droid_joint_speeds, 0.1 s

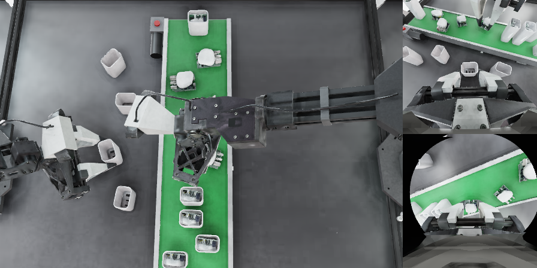R joints -4 29 -3 -1 66 16, 26 -4 61, 0 1 -100, 95 -32 0, 34. L joints -10 -6 74 -45 -29 21, 26 177 46, 23 -70 -67, -95 -33 1, 42. Camera -155 -24 817, 28 2 -96, 0 -100 -2

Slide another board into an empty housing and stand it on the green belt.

[-0.01, -0.44, 0.25, 0.01, -0.23, -0.08, 1.00, 0.02, -0.49, 0.03, -0.12, 0.03, 0.29, 1.00]
